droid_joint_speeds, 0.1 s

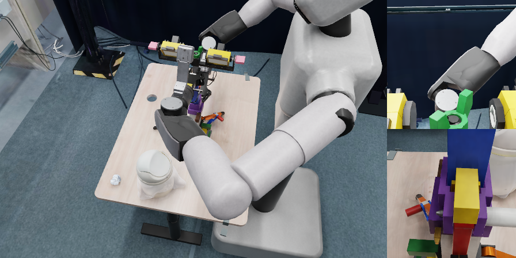R joints 43 58 -83 -78 42 -20 50, 354 -121 169, 1 87 -50, 100 -1 0, 0. L joints -86 49 110 -105 -73 -9 -33, 357 -65 409, -5 -96 -26, -100 5 0, 18. Camera 214 696 1121, 11 -59 -80, -98 -19 0

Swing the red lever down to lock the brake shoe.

[0.04, 0.16, 0.02, -0.05, 0.09, -0.06, 0.14, 1.00, 0.00, 0.00, 0.00, 0.00, 0.00, -0.01, 0.01, 0.91]
